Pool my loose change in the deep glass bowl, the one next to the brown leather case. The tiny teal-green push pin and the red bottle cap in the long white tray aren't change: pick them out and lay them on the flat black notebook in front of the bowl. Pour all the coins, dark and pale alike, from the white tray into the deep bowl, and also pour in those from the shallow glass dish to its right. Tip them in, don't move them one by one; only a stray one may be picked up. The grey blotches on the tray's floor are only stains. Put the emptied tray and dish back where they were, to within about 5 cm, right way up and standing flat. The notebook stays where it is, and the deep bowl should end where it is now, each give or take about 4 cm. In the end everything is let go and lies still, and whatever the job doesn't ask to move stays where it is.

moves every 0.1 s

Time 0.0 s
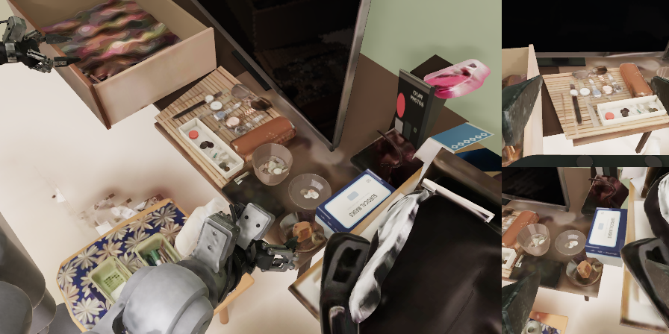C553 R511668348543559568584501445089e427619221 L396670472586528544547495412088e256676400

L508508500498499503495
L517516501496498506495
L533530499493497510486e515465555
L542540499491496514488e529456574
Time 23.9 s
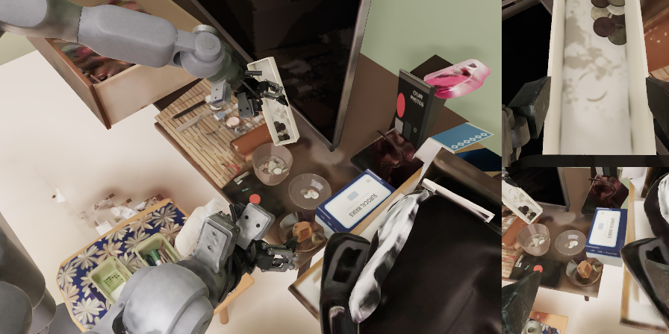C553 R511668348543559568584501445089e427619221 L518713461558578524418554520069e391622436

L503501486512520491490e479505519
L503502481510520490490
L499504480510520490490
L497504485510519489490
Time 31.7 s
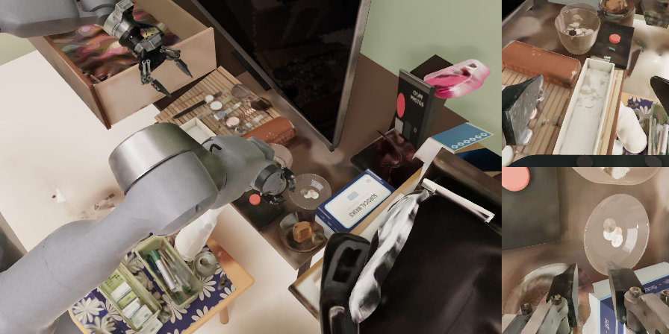C553 R524737408534589531565454560027e477605325 L456705474571551452445498417087e328649463

R501506502 L502497499
R501500501 L501498499
hold
hold
R504510503
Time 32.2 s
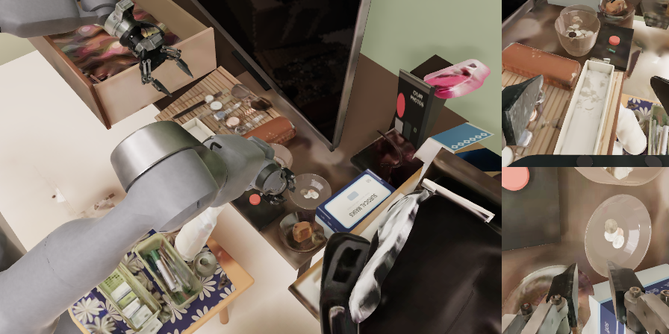C553 R525738409534589531565454561027e477606326 L456704474571551451445498417087e328649463

R508519506
R512528509
R514532511
R512528510
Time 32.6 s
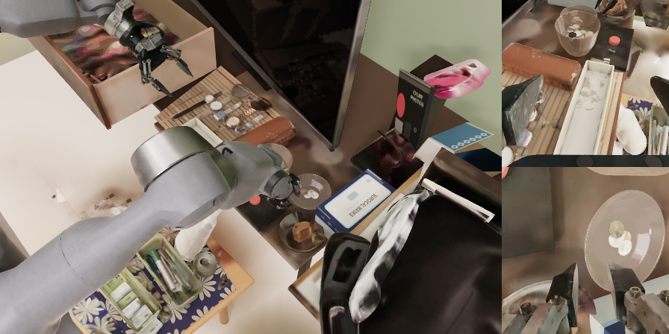C553 R530749412534589530565455561027e480615332 L456704474571551451445498417087e328649463

R509523508e510524505
R507517508501499499494e509520502
R505516506501500500494
R503509504500500500475
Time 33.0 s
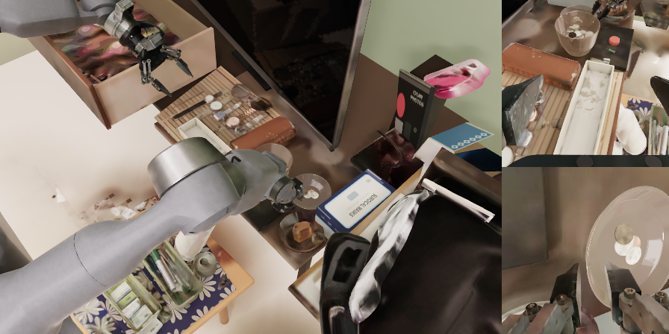C553 R532756414534589531564454561019e483622334 L456704474571550451445498417087e328649463

R501502503500500500478
R499499502500500500487
R499500501500500500493
R499500501500500500493
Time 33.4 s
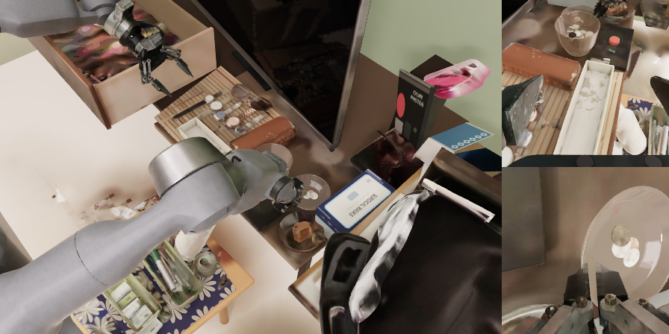C553 R532756415534589531564454561008e483623334 L456704474571550451445498417087e328649463

R499500501501500500493
hold
hold
hold
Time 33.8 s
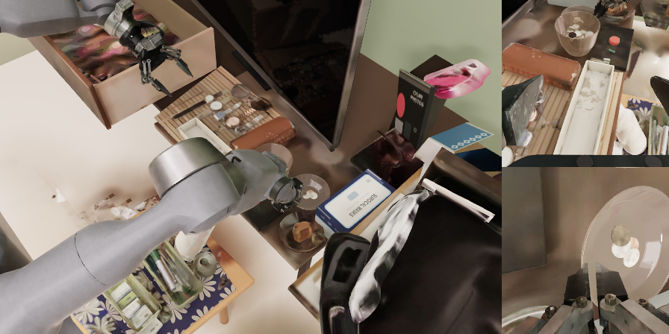C553 R532757415534589531564454561008e483622334 L456704474571550451445498417087e328649463

hold
R500492501
R500485501
R501475501
R501470501
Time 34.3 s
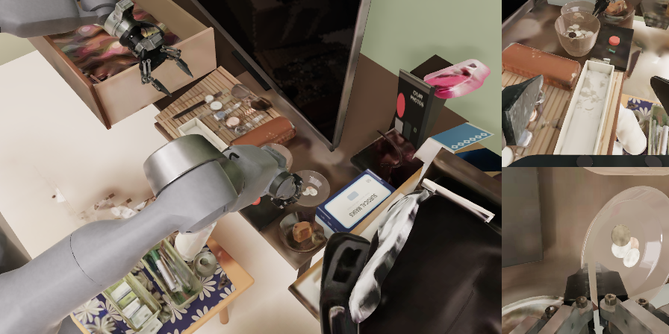C553 R531751415534589531564454561008e482619333 L456704474571550451445498417087e328649463

R501473501
R501479501
R501489499e501496493
R502495499e503500494
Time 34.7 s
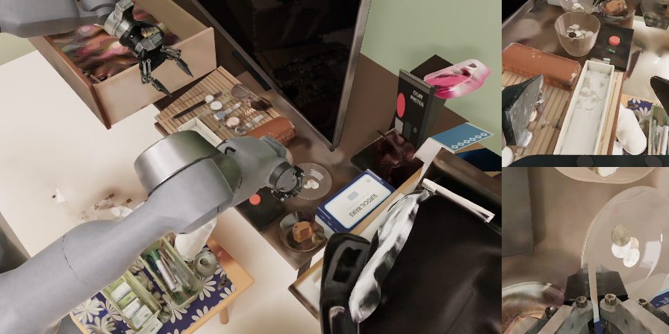C553 R532744415534589531564453561008e481615330 L456704474571550451445498417087e328649463

hold
hold
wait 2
R500488500500500503493
R500476500500500505493
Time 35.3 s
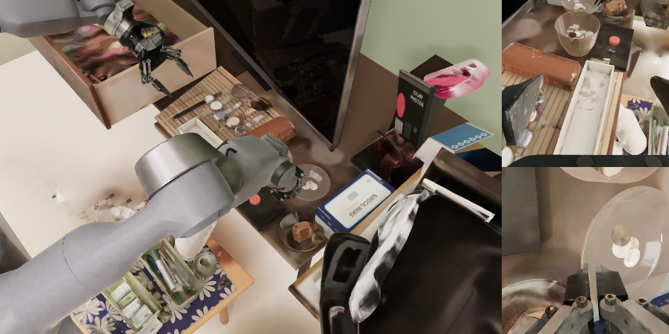C553 R531742414531590530566457562008e481614328 L456704474571550451445498417087e328649463

R498455507503501509493
R491443511504501513493
R472457523505502512493
R454478532505502510493
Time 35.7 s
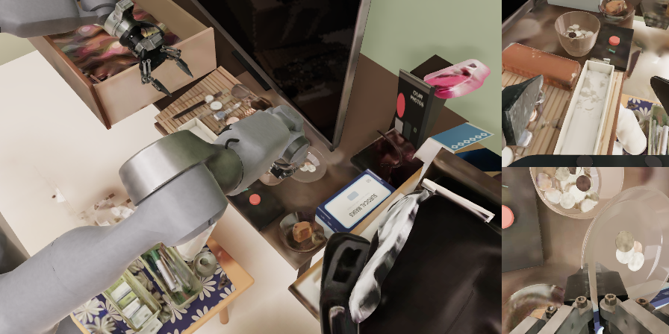C553 R523726420517593534574465558008e479608323 L456704474571550451445498417087e328649463

R437496533503501512493
R437498532502501512493
R438498533503502512493
R437498533503502512493
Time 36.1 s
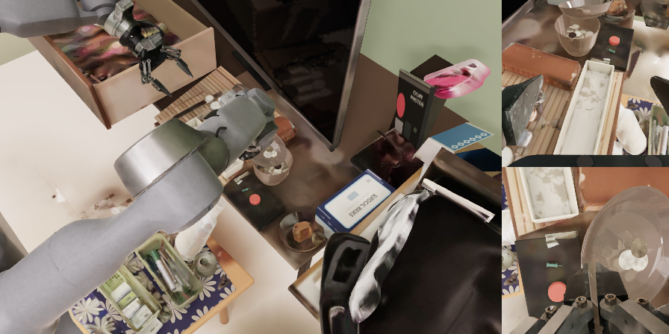C553 R498725432502593537581477554008e478609327 L456704474571550451445498417087e328649463

R458495526505505515493
R479492520506509519493
R502490513507513519493
R508490511507514518493
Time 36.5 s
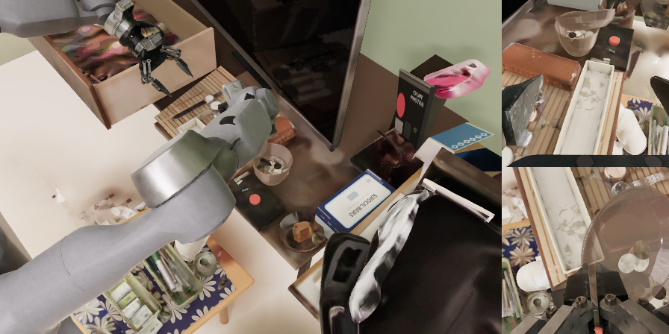C553 R490722440484587546591496541008e482614326 L456704474571550451445498417087e328649463

R509492509508514517493
R509493509509514516493
R509494508509514514493
R509495507509514513493
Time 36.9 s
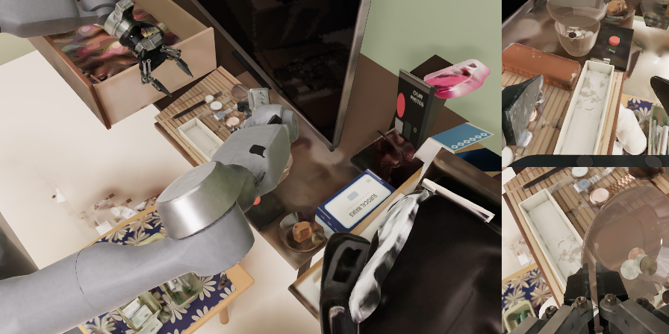C553 R494718443477577560597513522008e488622319 L456704474571550451445498417087e328649463

R507496505509513512493
R507497503509513511493
R507497502509513511493
R506498502509512511493e507512483
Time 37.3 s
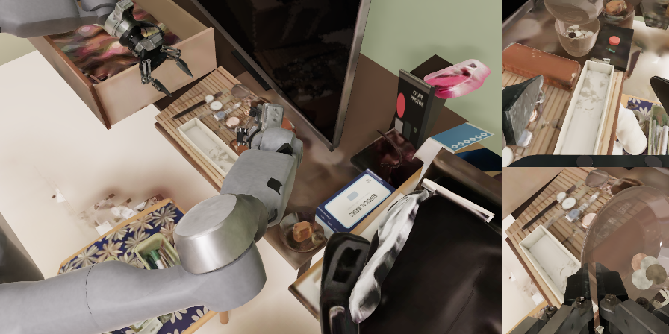C553 R498717445478564574596527506008e492628311 L456704474571550451445498417087e328649463

R506499501510512510493e506513483
R507501499510512509493
R506503497511512509493
R505501498512512509493
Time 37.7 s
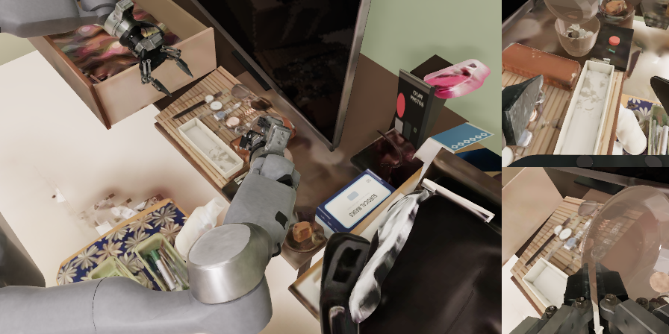C553 R501716445484551585593537495008e494633304 L456704474571550451445498417087e328649463

R504502496512512509493
R504503495512512508493
R503504494513511508493
R502505494513510508493
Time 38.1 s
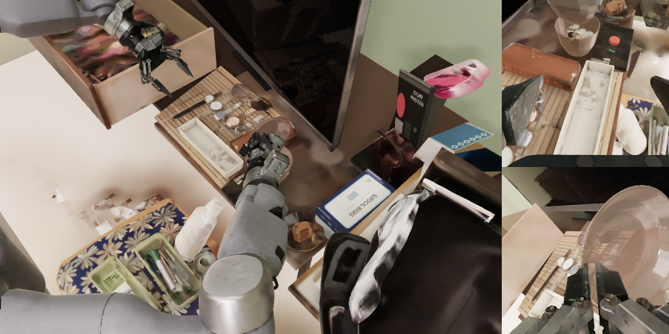C553 R504716444495533594586549488008e496642298 L456704474571550451445498417087e328649463

R502506494511508506493
R500505495509506505493
R499503497505503503493
R498502499
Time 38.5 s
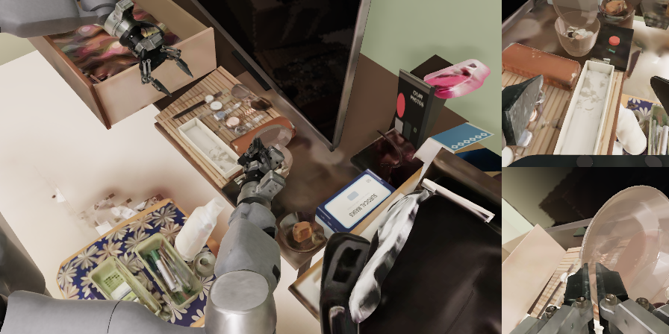C553 R505718441502521598582556486008e497649295 L456704474571550451445498417087e328649463

R499498501
R499497501
R499498501
hold
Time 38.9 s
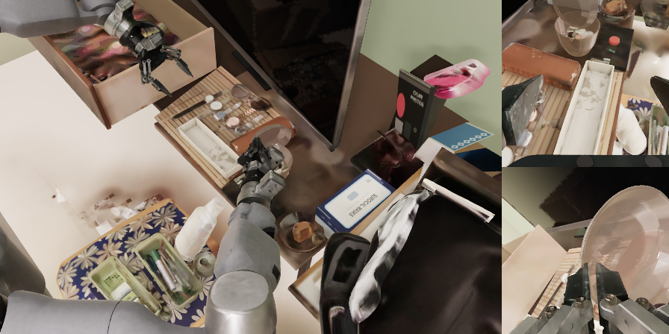C553 R504718441502521598582556487008e497649295 L456704474571550451445498417087e328649463

hold
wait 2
R501496499497498497493
R503492497494497494493
R508483494490494487493
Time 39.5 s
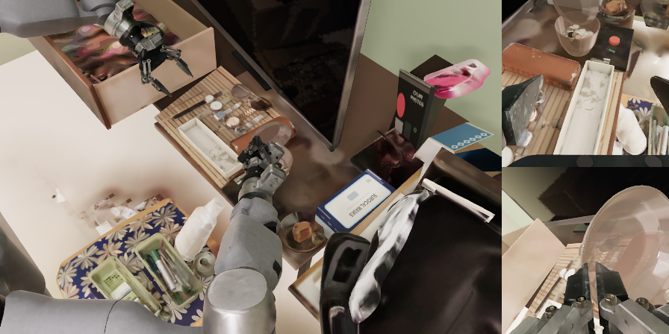C553 R504716441499527596586550487008e497645295 L456704474571550451445498417087e328649463

R510478492487491483493
R515478491486490481493
R518484489485490480493
R519498486484490480493
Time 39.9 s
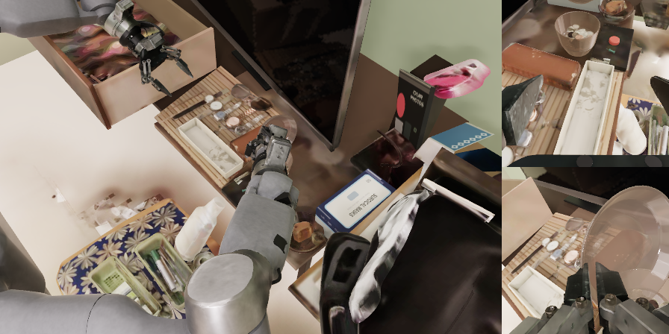C553 R508711437494547588597523494008e494631294 L456704474571550451445498417087e328649463

R520505486485490481493
R521512484484490481493
R522513484484490480493e490472520
R522512484484490480493e488472522
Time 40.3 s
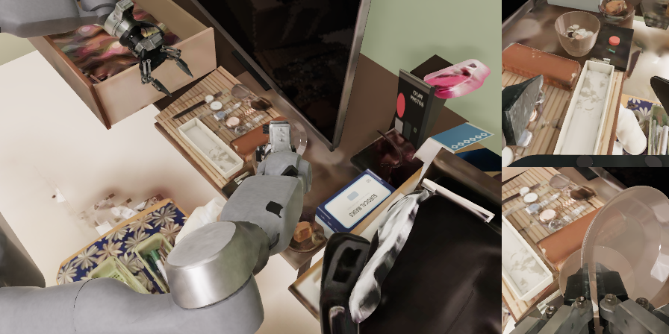C553 R514715431496567574600496508008e490621300 L456704474571550451445498417087e328649463

R521513483484490480493
R522512483484490481493
R521513483484490481493
R522512483484490480493
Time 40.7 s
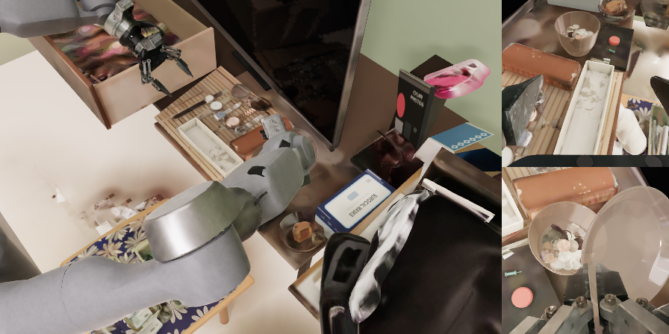C553 R521721425507581558592473527008e486613309 L456704474571550451445498417087e328649463

R520513483484490480493
R520517483484490481493
R520521483483490481493
R520536483484491481493
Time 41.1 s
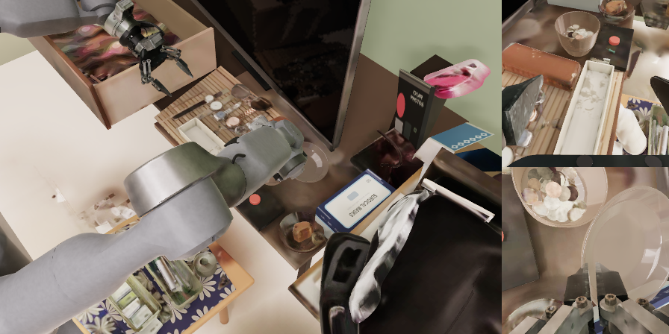C553 R528728419523588541577458548008e481610321 L456704474571550451445498417087e328649463

R518549485485491481493
R511557485488493487493
R506555489492496493493
R506543493496499496493
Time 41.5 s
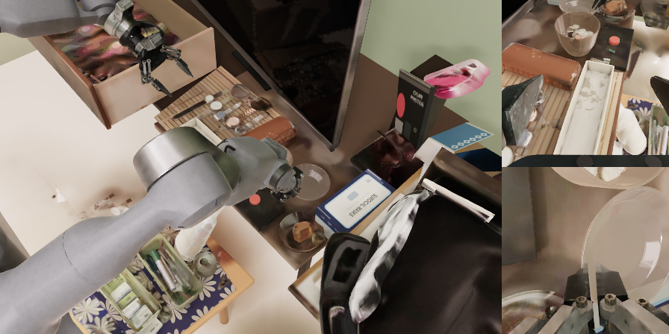C553 R531748416533589532565454561008e480616333 L456704474571550451445498417087e328649463

R505534495
R504521497
R504513498
R505504499e505507496
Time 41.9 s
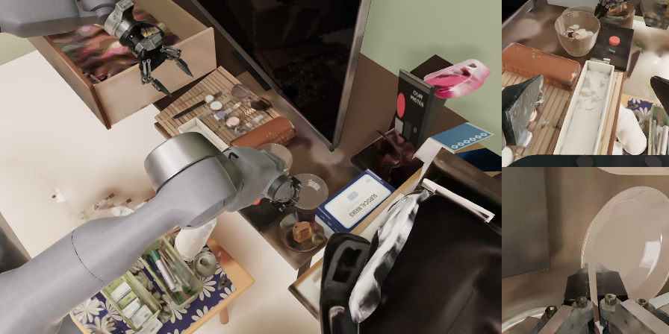C553 R531756415534589531564454561008e482622336 L456704474571550451445498417087e328649463

R505501499e505504494
R503500499
R503500499
R503500499
R503500499
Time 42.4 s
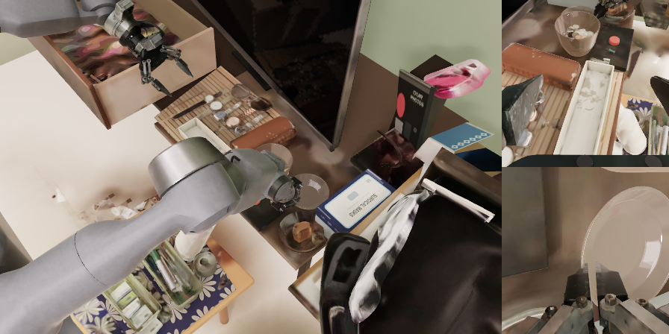C553 R531756415534589531564454561008e483623334 L456704474571550451445498417087e328649463

R502500499
hold
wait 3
R501500500500500500517
R500500500500500500517
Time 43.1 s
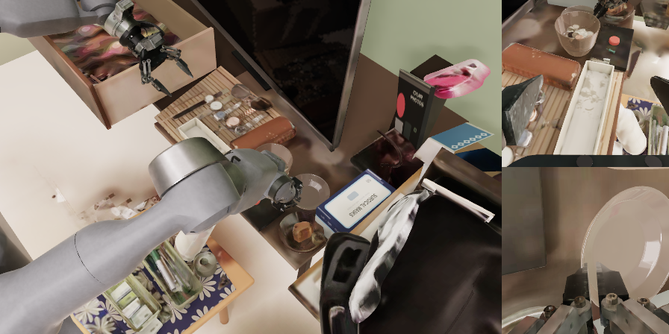C553 R532756415535589531564454561014e483623334 L456704474571550451445498417087e328649463

R500500499500500500515
R500500499500500501506
hold
hold
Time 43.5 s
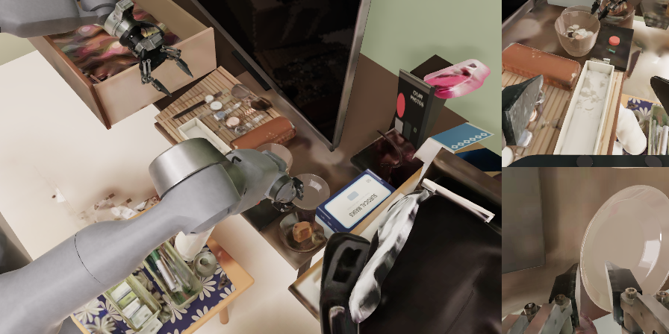C553 R532756415534589531565454561024e483622334 L456704474571550451445498417087e328649463

hold
hold
R496492497
R493483494
R487466490
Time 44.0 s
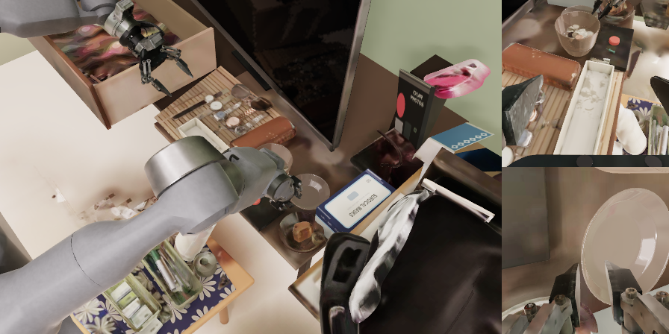C553 R530752413534589531565454561024e482618331 L456704474571550451445498417087e328649463

R482455486
R477446492
R473445496
R471446501
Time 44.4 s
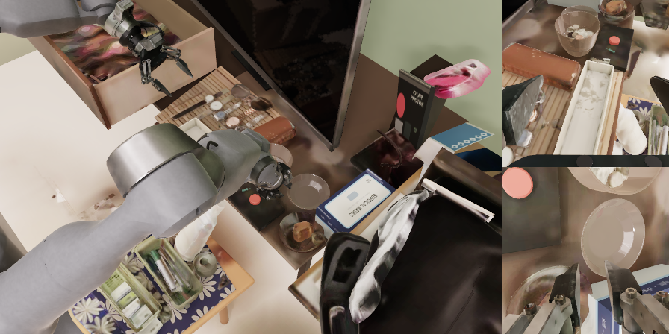C553 R521732409534589530565455561024e476604323 L456704474571550451445498417087e328649463

R472448504
R479461504
R485472504
R492488501
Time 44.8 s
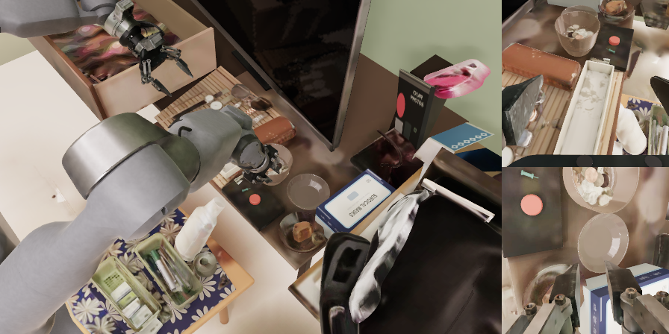C553 R514718410534589531565454561024e470595318 L456704474571550451445498417087e328649463

R496495502
R498500500
hold
hold
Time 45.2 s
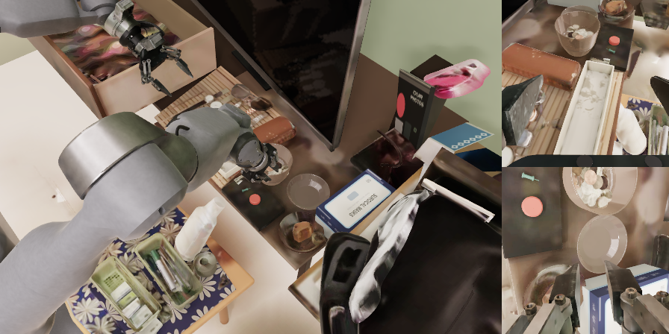C553 R514718410534589531565454561024e470594318 L456704474571550451445498417087e328649463

hold
hold
hold
hold
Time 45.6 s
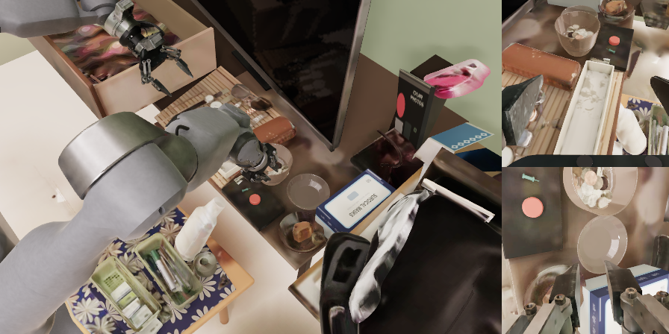C553 R513718410534589531565454561024e470594318 L456704474571550451445498417087e328649463

hold
hold
hold
hold
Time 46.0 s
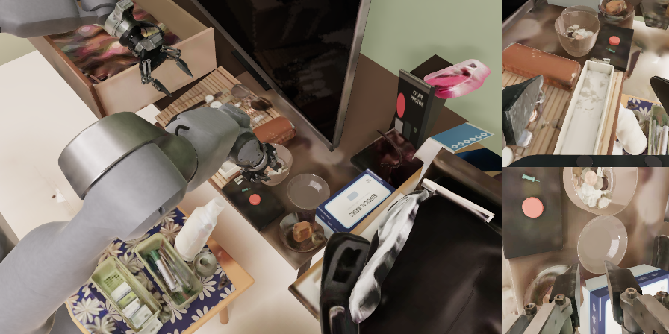C553 R513718410534589531565454561024e469594318 L456704474571550451445498417087e328649463

done
